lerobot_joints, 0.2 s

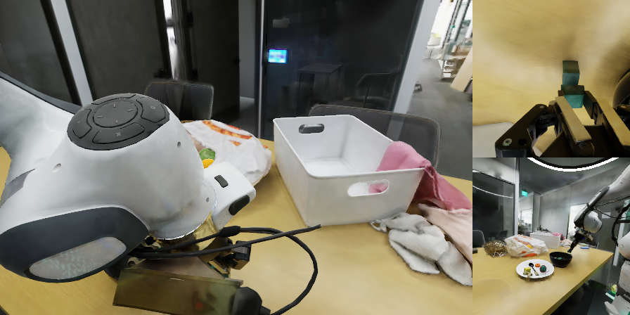R joints -21 -25 -5 -165 24 161 -58, 386 -180 84, 40 0 -92, -15 99 -6, 33. Camera 114 -328 457, 82 33 -47, 36 -93 -2
{"j1.pos": -21.1, "j2.pos": -24.6, "j3.pos": -5.3, "j4.pos": -164.7, "j5.pos": 24.3, "j6.pos": 161.1, "j7.pos": -57.7, "grip.pos": 37}

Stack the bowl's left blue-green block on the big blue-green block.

{"j1.pos": -19.5, "j2.pos": -22.1, "j3.pos": -6.6, "j4.pos": -164.8, "j5.pos": 25.8, "j6.pos": 163.5, "j7.pos": -59.4, "grip.pos": 0}
